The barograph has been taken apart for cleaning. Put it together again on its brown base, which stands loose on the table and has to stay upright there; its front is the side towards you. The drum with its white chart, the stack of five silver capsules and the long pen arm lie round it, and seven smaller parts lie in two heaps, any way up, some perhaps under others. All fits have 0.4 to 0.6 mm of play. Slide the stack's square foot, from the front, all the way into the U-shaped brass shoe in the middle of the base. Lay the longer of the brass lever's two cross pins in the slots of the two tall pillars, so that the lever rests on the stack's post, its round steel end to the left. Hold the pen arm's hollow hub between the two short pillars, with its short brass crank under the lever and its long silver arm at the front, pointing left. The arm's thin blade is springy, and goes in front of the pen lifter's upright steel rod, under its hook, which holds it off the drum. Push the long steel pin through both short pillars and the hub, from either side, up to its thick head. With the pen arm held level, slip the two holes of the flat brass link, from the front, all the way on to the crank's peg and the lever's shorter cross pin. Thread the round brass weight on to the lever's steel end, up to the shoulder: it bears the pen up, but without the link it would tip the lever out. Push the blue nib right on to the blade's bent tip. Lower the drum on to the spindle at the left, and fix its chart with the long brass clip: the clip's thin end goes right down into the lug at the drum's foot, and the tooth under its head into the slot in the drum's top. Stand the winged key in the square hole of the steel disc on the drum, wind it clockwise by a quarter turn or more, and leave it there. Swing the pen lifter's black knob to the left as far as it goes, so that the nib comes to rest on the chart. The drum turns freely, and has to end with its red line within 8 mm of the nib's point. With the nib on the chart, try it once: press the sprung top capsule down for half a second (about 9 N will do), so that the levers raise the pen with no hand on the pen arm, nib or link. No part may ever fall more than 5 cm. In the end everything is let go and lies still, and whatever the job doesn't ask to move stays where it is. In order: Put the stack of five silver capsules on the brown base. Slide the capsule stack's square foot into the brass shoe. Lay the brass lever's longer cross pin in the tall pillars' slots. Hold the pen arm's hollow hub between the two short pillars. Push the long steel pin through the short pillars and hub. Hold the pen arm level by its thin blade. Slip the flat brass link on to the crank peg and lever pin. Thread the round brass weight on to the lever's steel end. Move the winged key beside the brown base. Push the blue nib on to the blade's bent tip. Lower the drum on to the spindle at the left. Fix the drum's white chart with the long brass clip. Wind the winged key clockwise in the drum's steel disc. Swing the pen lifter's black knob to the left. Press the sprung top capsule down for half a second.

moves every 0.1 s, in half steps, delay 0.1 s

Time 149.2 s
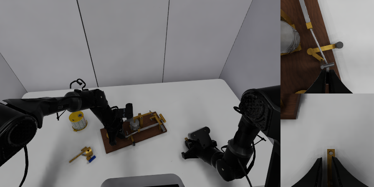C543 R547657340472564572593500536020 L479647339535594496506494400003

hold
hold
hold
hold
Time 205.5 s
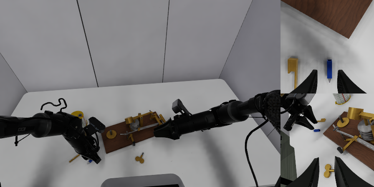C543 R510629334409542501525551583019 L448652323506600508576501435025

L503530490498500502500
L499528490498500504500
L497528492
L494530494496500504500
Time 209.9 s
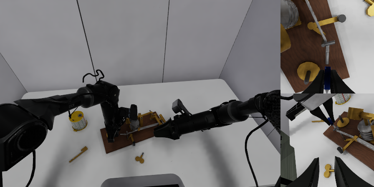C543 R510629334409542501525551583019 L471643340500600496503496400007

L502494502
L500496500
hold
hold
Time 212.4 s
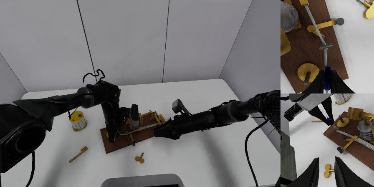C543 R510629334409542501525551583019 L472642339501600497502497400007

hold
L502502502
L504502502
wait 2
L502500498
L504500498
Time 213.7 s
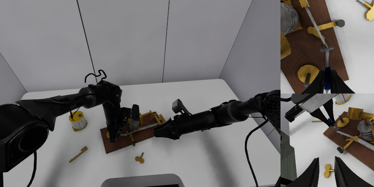C543 R510629334409542501525551583019 L473643339500600497502497400007

L514500501
L514500499
L512502499
L510502499
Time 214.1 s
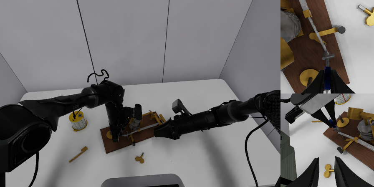C543 R510629334409542501525551583019 L476643340501600498502498400007

L512502499
L508502499
hold
hold
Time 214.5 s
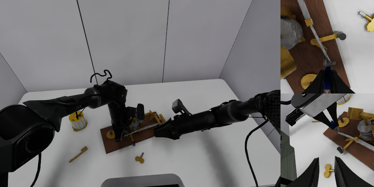C543 R510629334409542501525551583019 L478643340501600499502499400007

L496502498
L496502498
L496500498
hold
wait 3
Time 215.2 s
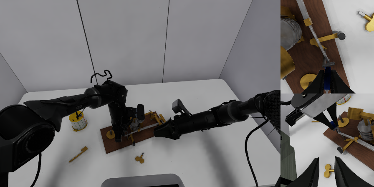C543 R510629334409542501525551583019 L478643340501600498502498400007

L486494503
L471488506502502502494
L469488508504502500494
L469488512508502499494
L473490510506502496494
L475492508504502496494
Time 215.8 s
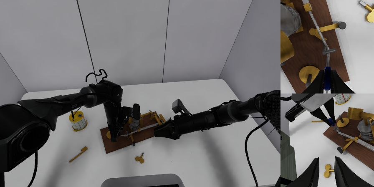C543 R510629334409542501525551583019 L473642340500600497503497400007

L477494506504502496494
L478494504504500494494
L490502505507500490494
L502506504507502488494
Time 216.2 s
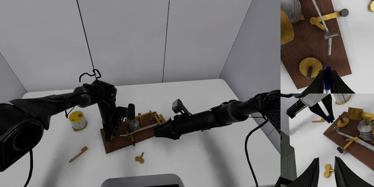C543 R510629334409542501525551583019 L469643340501600498503498400007

L508504507507502490494
L510504505507502490494
L512504505507502490494
L510502505505502490494
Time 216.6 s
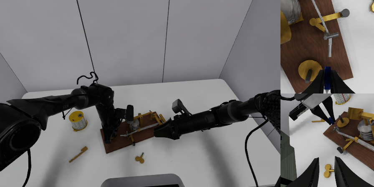C543 R510629334409542501525551583019 L469645340505600499502499400007

L508500503502502494494
L506500498500500498494
L506500498
L502498500
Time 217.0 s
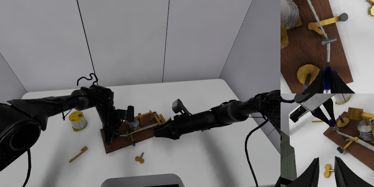C543 R510629334409542501525551583019 L470646340507600499502499400007

hold
L504498502
L504498502
L504498502
L504498502
hold
L504500496498500504493
L507500490497500508493
L508498495498500504493
L502498498500502502493
hold
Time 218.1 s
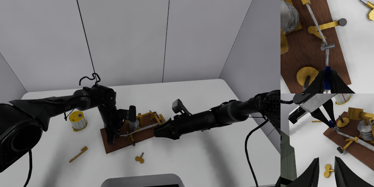C543 R510629334409542501525551583019 L472645339507600499503499400007

hold
hold
hold
L498500500
L500502500
hold
hold
L502502500
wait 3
L504500500
L504500500
hold
L502500498
hold
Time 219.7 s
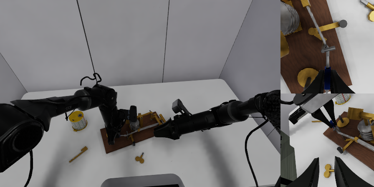C543 R510629334409542501525551583019 L473645340506600500502500400007

hold
L502500500
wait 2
L502500500
hold
L504500500
hold
L504500500
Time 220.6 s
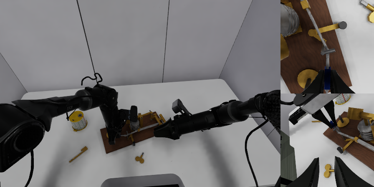C543 R510629334409542501525551583019 L473645340506600500502499400007

L504500502
L504502502
L508502501
L510500501
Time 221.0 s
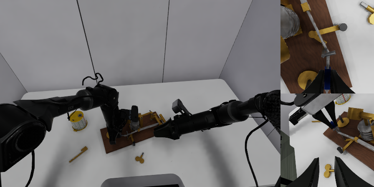C543 R510629334409542501525551583019 L474645340506600499502499400007

L514500501
L514500501
L514500501
L512500501
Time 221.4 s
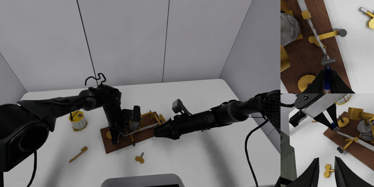C543 R510629334409542501525551583019 L476646340506600499502499400007

L508500501
L504500500
L504498502
L504498502
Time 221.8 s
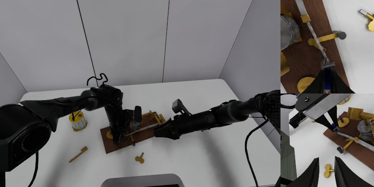C543 R510629334409542501525551583019 L477646340506600499502499400007

L504498502
L504498502
L504498502
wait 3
L502500500500500500514
L502500500500500500509
L502500500500500500505
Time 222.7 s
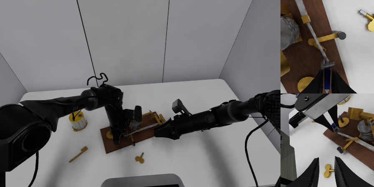C543 R510629334409542501525551583019 L477645340506600499502499400013

hold
L496502500
L496502500
L488480501500498498500
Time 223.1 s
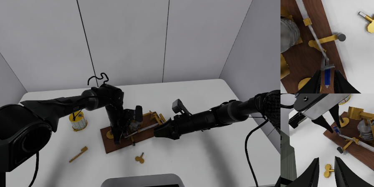C543 R510629334409542501525551583019 L478645340506600499501499400016

L482456503500496494500
L472440500500498498500
L466432497498500502500
L474450496
L484470499
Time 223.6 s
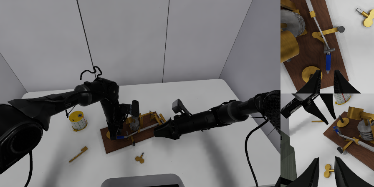C543 R510629334409542501525551583019 L475638340506600499503499400016

L490484499
L492488501
L492488503
L492488503
L494490502
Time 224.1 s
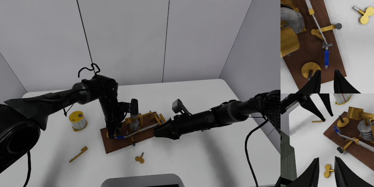C543 R510629334409542501525551583019 L474637340506600498503498400016

L496494502
L496498502
hold
hold
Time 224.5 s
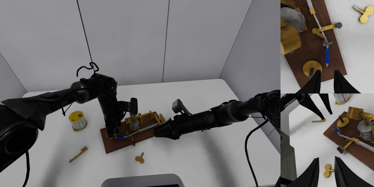C543 R510629334409542501525551583019 L473635340506600499502499400016

hold
hold
hold
L482524501502498502484
L468544500504498506484
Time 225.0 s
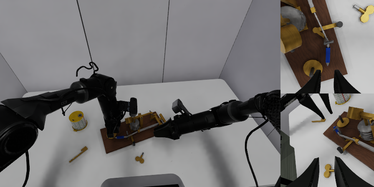C543 R510629334409542501525551583019 L473635340506600499502499400016

L464554501503498508500
L467550508506500506500
L475542508
L486530505
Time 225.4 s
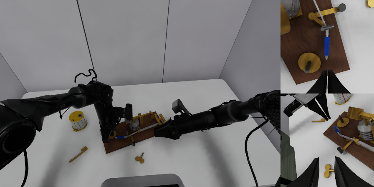C543 R510629334409542501525551583019 L467642339502600500503500400000

L492528501500498502500
L494530500
L496534498
L494534498498498504500
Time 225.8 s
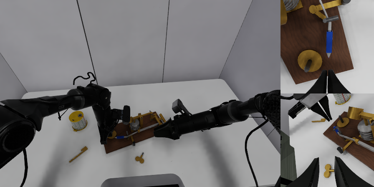C543 R510629334409542501525551583019 L465645340501600500503500400000

L494532498
L496528498
L502526500
L506526500500500500500
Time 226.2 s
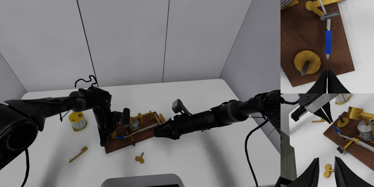C543 R510629334409542501525551583019 L464647339500600500503500400000

L506522500
L504518500
L504516498
L502516498
